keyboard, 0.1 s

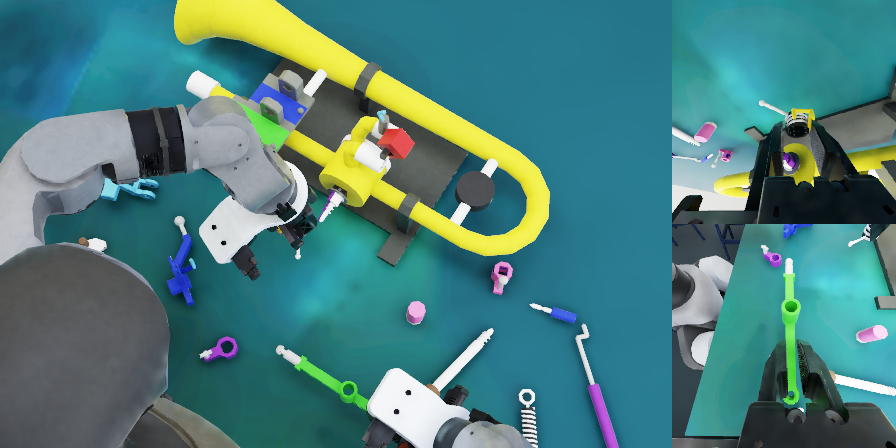R 43 894 139, -59 70 39, 54 -1 84, 10. L -43 895 351, 21 97 13, -55 1 83, 25. Camera 949, 0 93 36, 100 0 0

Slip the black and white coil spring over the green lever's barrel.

R> x10 L> x18
